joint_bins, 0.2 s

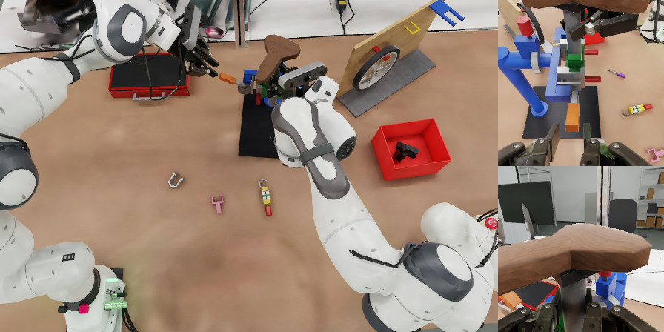R joints -49 -54 88 -119 144 173 -88, 517 -84 406, 89 37 -25, 38 -92 0, 28. L joints 10 14 -43 -98 -29 121 80, 537 91 399, -9 -63 -77, -99 14 0, 31. Camera -164 24 1267, 41 -2 -91, -6 -100 -1

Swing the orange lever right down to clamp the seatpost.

129 128 127 127 128 128 128 1 125 132 128 125 130 135 127 90
